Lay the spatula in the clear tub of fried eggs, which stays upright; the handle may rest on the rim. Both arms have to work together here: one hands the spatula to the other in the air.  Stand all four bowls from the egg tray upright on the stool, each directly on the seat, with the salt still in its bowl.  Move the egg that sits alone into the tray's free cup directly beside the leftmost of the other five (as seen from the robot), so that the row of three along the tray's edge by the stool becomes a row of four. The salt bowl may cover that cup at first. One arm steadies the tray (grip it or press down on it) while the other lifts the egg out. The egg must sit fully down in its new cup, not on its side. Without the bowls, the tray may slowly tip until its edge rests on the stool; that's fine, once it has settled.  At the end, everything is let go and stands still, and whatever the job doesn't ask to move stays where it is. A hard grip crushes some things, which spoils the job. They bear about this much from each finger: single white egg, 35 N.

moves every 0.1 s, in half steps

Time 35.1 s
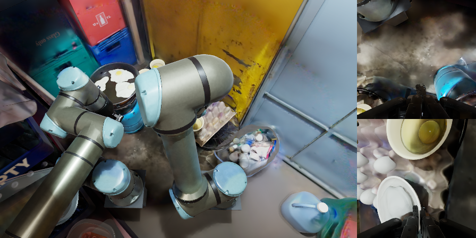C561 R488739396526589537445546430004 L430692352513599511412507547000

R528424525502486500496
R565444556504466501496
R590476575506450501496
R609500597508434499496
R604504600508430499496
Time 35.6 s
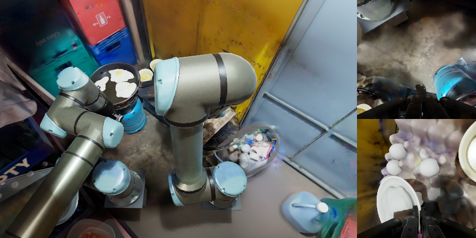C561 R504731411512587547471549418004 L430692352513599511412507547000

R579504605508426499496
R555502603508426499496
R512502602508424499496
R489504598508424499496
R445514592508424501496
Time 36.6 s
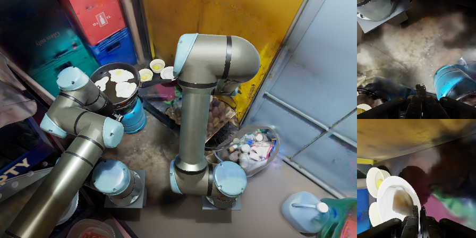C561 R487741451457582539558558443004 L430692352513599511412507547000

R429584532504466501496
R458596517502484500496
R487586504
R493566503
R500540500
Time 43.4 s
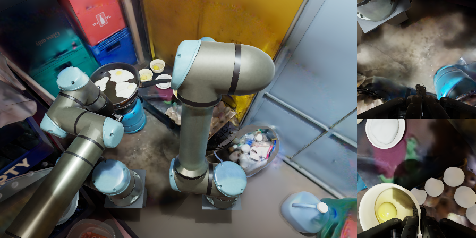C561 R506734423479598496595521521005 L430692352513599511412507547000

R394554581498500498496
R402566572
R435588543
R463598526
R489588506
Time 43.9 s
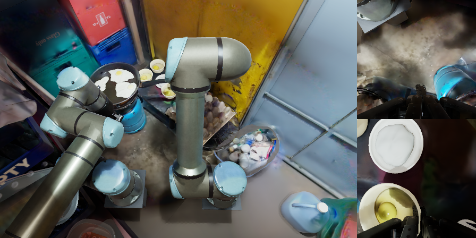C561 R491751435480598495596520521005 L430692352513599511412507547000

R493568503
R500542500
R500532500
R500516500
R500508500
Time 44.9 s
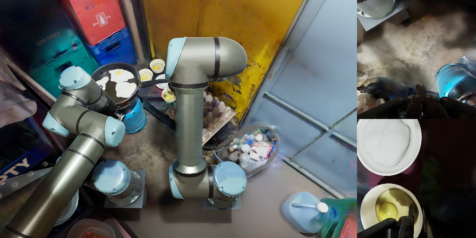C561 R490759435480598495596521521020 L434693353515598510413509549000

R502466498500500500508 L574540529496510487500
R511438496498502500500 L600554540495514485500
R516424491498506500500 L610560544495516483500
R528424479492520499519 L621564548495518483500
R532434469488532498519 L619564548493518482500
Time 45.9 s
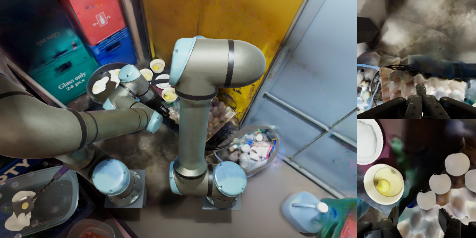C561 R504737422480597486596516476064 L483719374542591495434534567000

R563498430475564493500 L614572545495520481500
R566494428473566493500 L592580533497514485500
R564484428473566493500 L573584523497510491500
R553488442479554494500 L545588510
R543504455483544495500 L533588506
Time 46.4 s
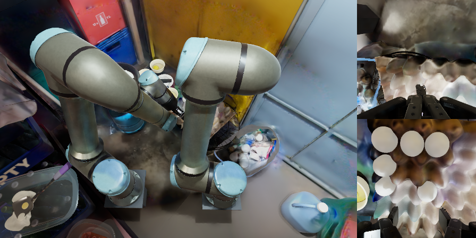C561 R517736407476594478574503433065 L501738380548587489444540572000

R523520476491522496500 L518568501
R512528488496510499500 L512550500
R503522496 L504522499
R500510498 L502510498
hold
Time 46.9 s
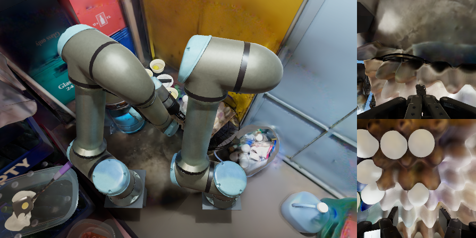C561 R519740405475594477569501427065 L503746380548587489444541572000

hold
L500502502
L500504502
L500506502
L500506500
L500506500
L500504500
L498504500
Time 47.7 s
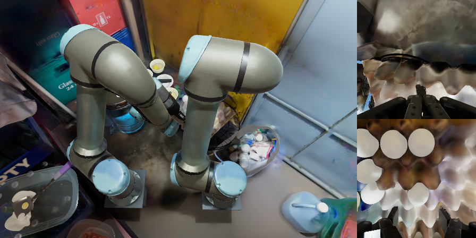C561 R519740405475594477569501427065 L503747380548587489444541572000

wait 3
L500502500
hold
L500502500
hold
L500502500
R500518500
R500534498
R500550498498500498495
R501550496498500498495 L500502500
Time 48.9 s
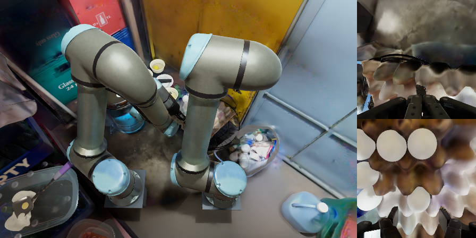C561 R519745405475594477569500427063 L503747380548587489444541572000

R502538498498500498475
R502526498500500500480
R500514498500500500481
R500510498
R500508498
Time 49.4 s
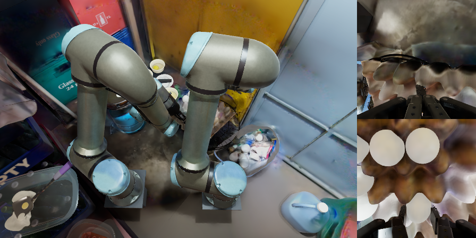C561 R519750405476594477569500427040 L503747380548587489444541572000

R500510498
R500510498
R500510498
R500506498
R500506498
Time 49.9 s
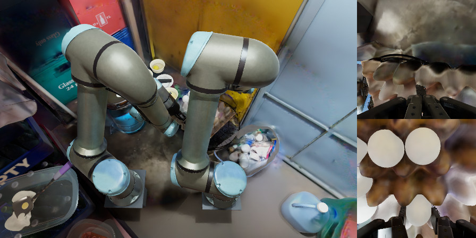C561 R519751405476594477569500427040 L503747380548587489444541572000

hold
hold
hold
hold
R500504498
R500506498
R500504498
R500504498
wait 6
R500504498
R500506498
R500506498 L500502500
R500506498
R498504498
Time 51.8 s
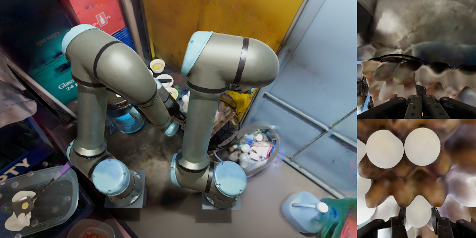C561 R519752405476594477569500427041 L503748380548587489444541572000

R498504498
R498504498
R498504498
R498504498 L500500500
R498504498
R500484498 L500498500
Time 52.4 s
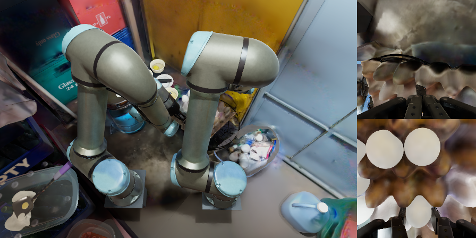C561 R519752405476594477569500427041 L503748380548587489443541572000

R500466498
R498440500
R495428503
R465438514
R437458521
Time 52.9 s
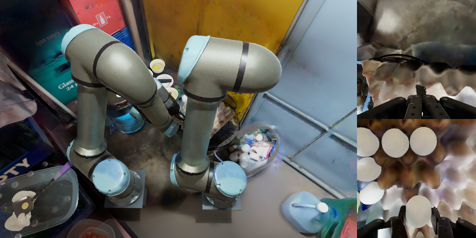C561 R516739406476594477569500427041 L503747380548587489443541572000

R411482531 L500500500
R405494532
R407508532
R416514528 L500502500
R448526517
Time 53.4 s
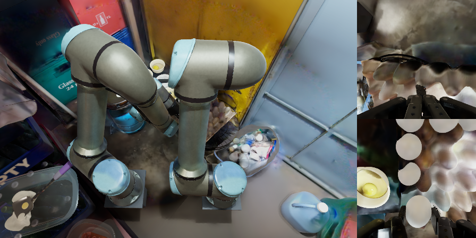C561 R497739412476594477569500427041 L503747380548587489444541572000

R472532509
R495526503
R498512500
hold
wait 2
R500514500
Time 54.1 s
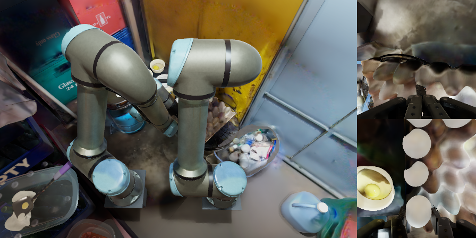C561 R495743413476594477569500427041 L503747380548587489444541572000

R500526500
R500534500 L500502498
R500532500 L500504498
R500526500
R500522500
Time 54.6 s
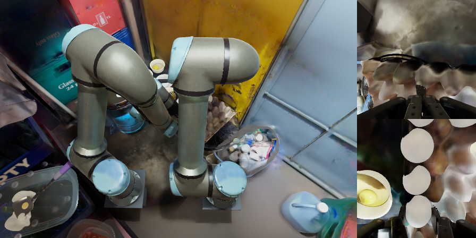C561 R495749413476594477569500427041 L503748380548587489444541572000

R500520498 L500502500
R500520500 L500500500
R500512500
R500506500
hold
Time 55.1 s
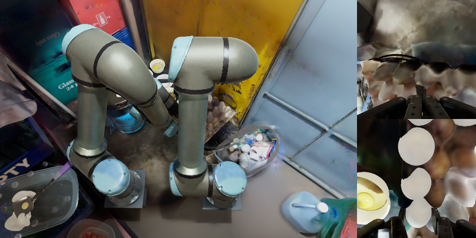C561 R495752413476594476569500427041 L503748380548587489443541572000

hold
hold
R500500500498500502512
R500500500498500502512
R500498500498500500511
hold
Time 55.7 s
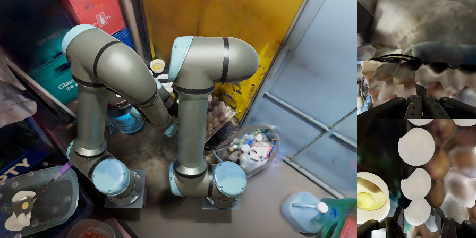C561 R495752413475594476569499427053 L503748380548587489443541572000

R502482500
R500464502
R505436507500500502506 L500486500
R510424512502500502506 L500472500
R517412517502500500514 L498458500
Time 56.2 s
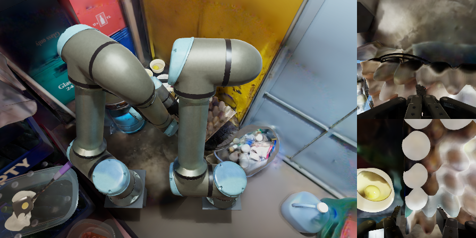C561 R496741414475594476569500427058 L503745380548587489443541572000

R521414520500500500509 L496456499
R517432517500500500512 L494460501500500500514
R514452513 L492466501500500498508
R505478505 L487462504500500498522
R503488505 L483454503500500500510
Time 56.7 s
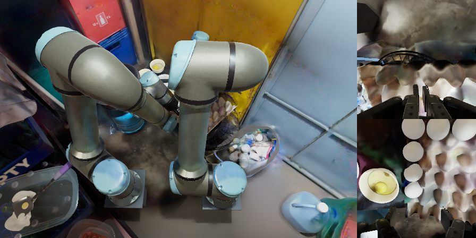C561 R499730417475594476569500427070 L501736380549587489444541572015

L479448504500500500529
L479448504500500500516
L481454507500500498524
L487460506500500500511
L491474503500500500512
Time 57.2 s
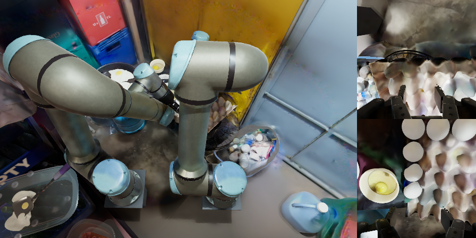C561 R499729417475594476569500427070 L497726381549587489444541572047

L496482501
L496492501
L498496502
hold
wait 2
L502504500500500500494
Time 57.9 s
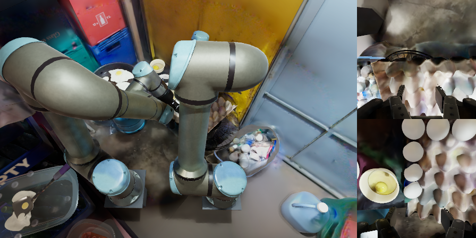C561 R499729417475594476569500427070 L496725381548587489444541572050

L504508501500500500494
L506518503500500500482
L508524503498500500487
L508532503498500500472
L510532502498500500483
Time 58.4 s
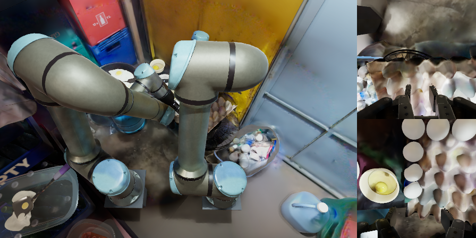C561 R499729417475594476569500427070 L498729382549587489444541572023

R496506499495500495500 L510532502500498500472
R492514499491500492500 L508530499500498500487
R486520500488500488494 L506534501500500500485
R486522498490498490494 L506540499
R486522500490498488492 L506546499
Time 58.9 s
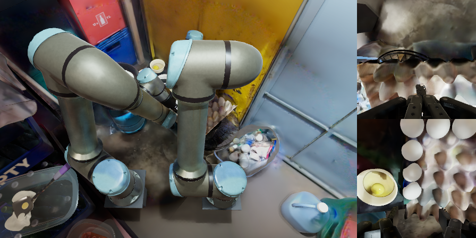C561 R497732417481594470569491428064 L499736383549586489444541572000

R488524498490498490500 L509548497
R486522498488500488495 L505540497
R486522498488500490500 L505530495
R486522498488500490494 L505520493
R488524498488500490500 L508518489
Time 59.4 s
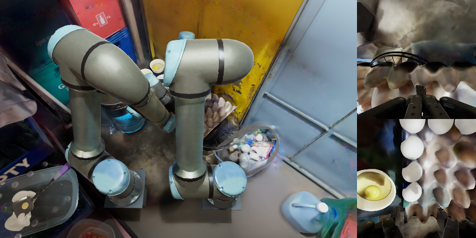C561 R494736417489592462568479430058 L501743382549586489444541572000

R488520498490500490495 L508514489
R488520498490500490500 L506514489
R492512499493500495500 L506514489
R496508497 L506514489
L505510493
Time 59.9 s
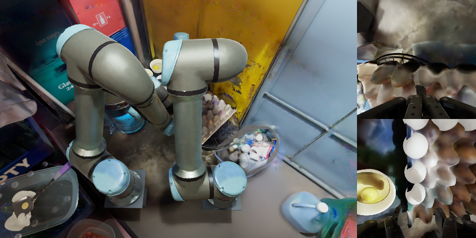C561 R492739417493590457567472431055 L503746380549586489444541572000

R500504498 L501506496
hold
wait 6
L500502500
L500504498
L500506498
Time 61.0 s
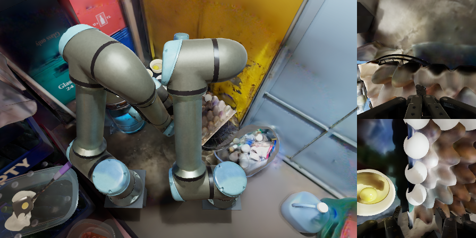C561 R492739417493590457567472431055 L502747380549586489444541572000

L500506498
L500504498
L500504498
L500504500
L502506500
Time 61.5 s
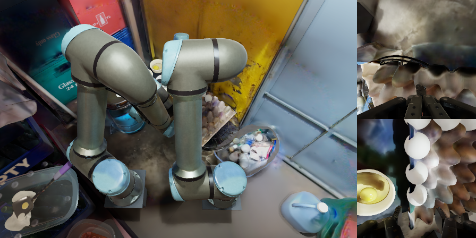C561 R492739417493590457567472431055 L502748379549587489444541572000

hold
hold
hold
L500500500
L500498500
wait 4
R500512498
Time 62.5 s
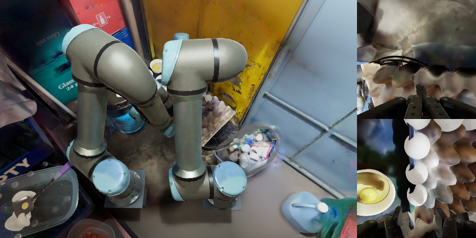C561 R492739417493590457567472431055 L502748379549587489444541572000

R503524494
R505536493502500500500 L500500500
R506536491
R506536491 L500502500
R506534491 L500502500
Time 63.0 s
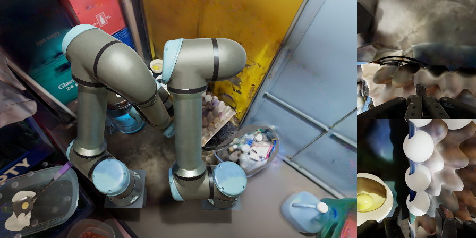C561 R493747415493590458567473431055 L502748379549587489444541572000

R505526495500498498486
R503518496500498498486
R502510498500500500486
R500508498
R502506498
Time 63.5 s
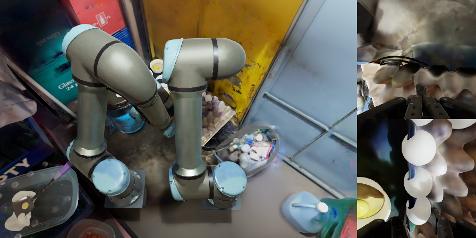C561 R494750414493590458567473431040 L502748379549586489444541572000

R500506498
R502506498
R502506500
hold
hold
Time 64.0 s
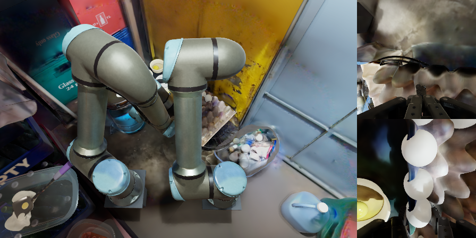C561 R494751414493590458567473431041 L502748379549586489444541572000

hold
hold
R500502500 L500502500
R502504498
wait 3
L500502500
hold
hold
R500502498
R500504498
hold
hold
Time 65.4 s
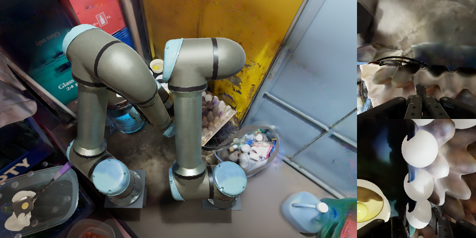C561 R494752414493590458567473431041 L502748379549586489444541572000

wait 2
R500498498 L500502500
R500494498
R500490498504500501500
R500486498508500503500 L500500502
R500488498515498509500
R502492500520498514500
R502494498525498517500
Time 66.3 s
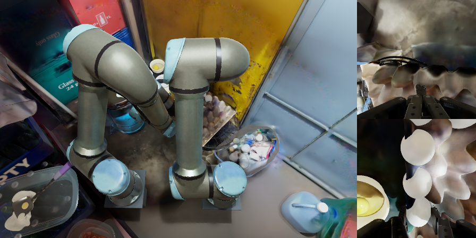C561 R495751413488593466569483429041 L503748380549586489444541572000

R502494498527500519500
R500496498525500517500
R500498500523500516500
R500500500518500511500 L500500500
R500500500514500511500
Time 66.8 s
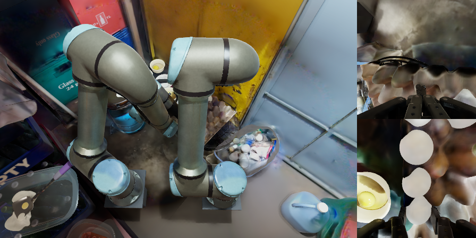C561 R495751413477596483569504428041 L503748380549586489444541572000

R500500500507500505500
R500500500 L500498500
R498500502
R498500502
hold
hold
L500500500
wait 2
R500500500497500495506
R500500498493500493506
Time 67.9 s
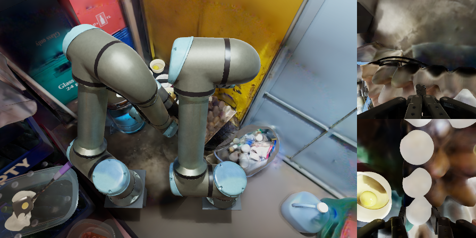C561 R495751413477596484569505428043 L503748380549587489444541572000

R502502498486500487506 L500502500
R502504498482500487500
R500506500486500489500
R500506498491500492500
R500504498496500497494
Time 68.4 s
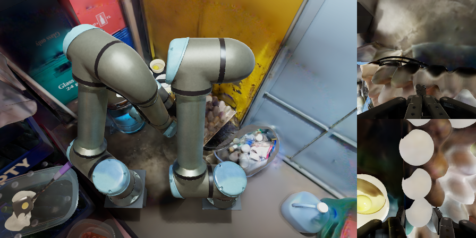C561 R495752413484596475569493428046 L503748380549586489444541572000

R500502498498500498494
R500502498500500500494
hold
hold
L500502500
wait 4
R500498500
R500496500 L500500500
R500494500504500503500
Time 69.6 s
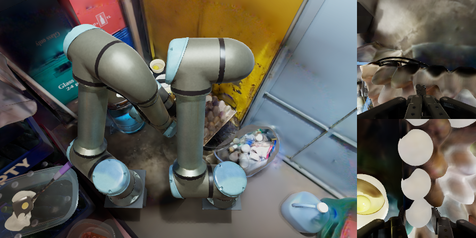C561 R495752413484596475569493428041 L503748380549586489444541572000

R500492502507500505500 L500498500
R497494504512500510500
R497496504514500513500
R497498504514500513500
R497498504512500510500
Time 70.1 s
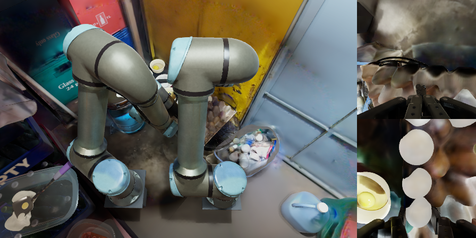C561 R495752413477596483569504428041 L503748380549586489444541572000

R498500502509500506500
R500502502
R500502502
R500502502 L500500500
hold
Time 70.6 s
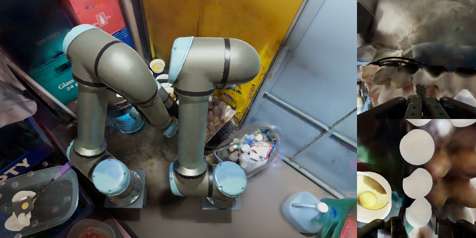C561 R495752413475596486569508428041 L503748380549587489444541572000

L500502500
hold
hold
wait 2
R500500502500500500509
R500500502500500500509
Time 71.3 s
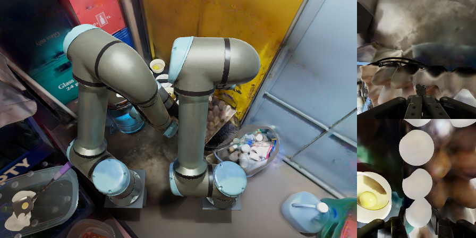C561 R495752413475596486569508428045 L503748379549586489444541572000

R500498502500500500509
hold
R500480500
R500462500
R503440505496500501505 L497496504
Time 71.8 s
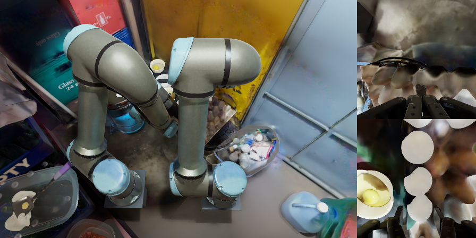C561 R495748413475596486569507428050 L503748379549586489444541572000

R508432510494500501505 L495492505
R517418517488500500516 L495488505
R521412520486500500512 L497486506
R519426518486500500515 L497486506
R514448513492500499500 L497486508
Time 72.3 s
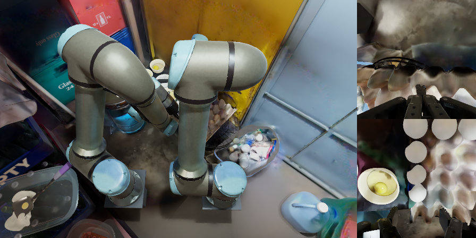C561 R498732416475594477569501428068 L501746380549587488444541572000

R507476505 L497486508
R506488503 L497486508
L497486508
L497486508
L497482506
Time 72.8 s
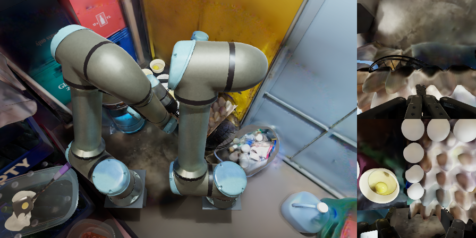C561 R499730417475594476569500428070 L500744382549587488444541572000

L497478506
L497464504500500498514
L495452503
L492446501500500500518
L489450502502500500505
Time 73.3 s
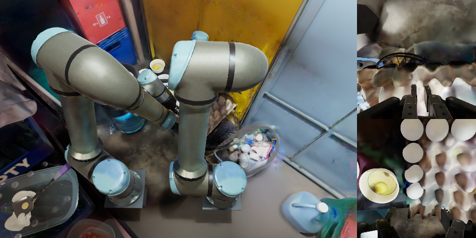C561 R499730417476594476569500428070 L499736382549586488444542571016

L486452501502500500521
L484452501502500498517
L482456499500500500528
L486462500500500500519
L492474501500500500515
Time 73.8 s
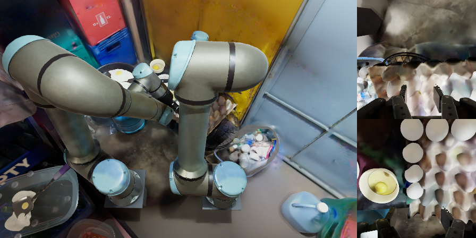C561 R499730417476594476569500428070 L496727382549587488444541572045

L495482503500500498506
L498490502
L500494502
hold
hold
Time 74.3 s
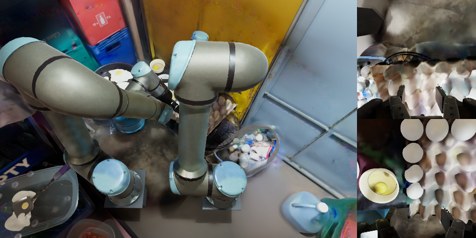C561 R499730417476594476569500428070 L495725382549586488444542572050

hold
hold
hold
hold
hold
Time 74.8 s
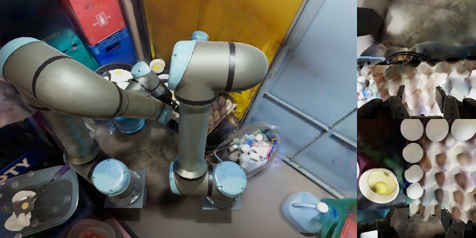C561 R499730417476594476569500428070 L495725382549586488444542572050

hold
hold
hold
hold
hold
